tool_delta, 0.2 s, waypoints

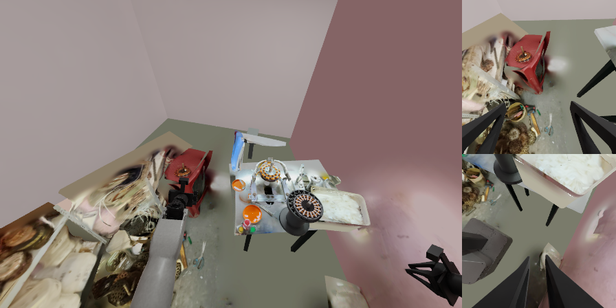R 628 661 109, -27 83 49, 87 -1 49, 21. L -237 723 451, -9 60 79, 99 16 0, 89. Base. Camera 868, 0 70 72, 100 0 0

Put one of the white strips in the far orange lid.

R500500500500500500501 B510502504
